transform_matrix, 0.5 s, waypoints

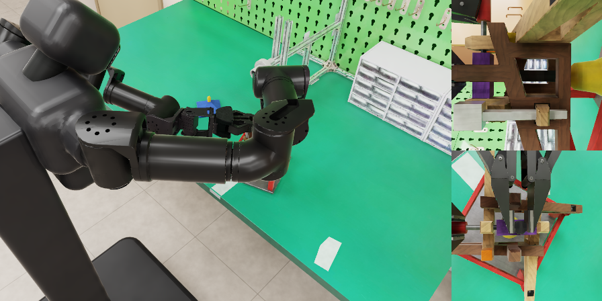R 489 -207 185, 18 20 -96, 74 -67 0, 14. L 532 -146 205, 76 -64 -10, 65 76 0, 13. Camera -202 -740 1057, 49 49 -72, 72 -70 1
right matrix: 0.645 0.743 0.179 0.489 0.715 -0.669 0.203 -0.207 0.271 -0.003 -0.963 0.185; gripper: 0.014
left matrix: -0.074 0.646 0.760 0.532 0.060 0.764 -0.643 -0.146 -0.995 -0.002 -0.096 0.205; gripper: 0.013

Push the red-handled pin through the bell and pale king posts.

right matrix: 0.642 0.745 0.180 0.489 0.716 -0.667 0.204 -0.207 0.272 -0.002 -0.962 0.185; gripper: 0.000
left matrix: -0.075 0.653 0.754 0.528 0.059 0.757 -0.650 -0.150 -0.995 -0.004 -0.096 0.205; gripper: 0.000
